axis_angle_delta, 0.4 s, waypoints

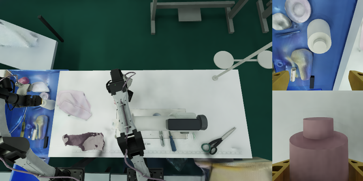R 463 -100 67, 4 4 -100, -33 -94 -5, 60. L 415 428 93, 0 -2 -100, 8 -100 2, 73. Camera 296 -202 928, 22 3 -98, 0 -100 -3

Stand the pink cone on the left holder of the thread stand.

right position: 2.7 -10.3 15.3; rotation: -0.44 -0.89 -0.11 28.6; gripper: 1.8
left gripper: 7.4
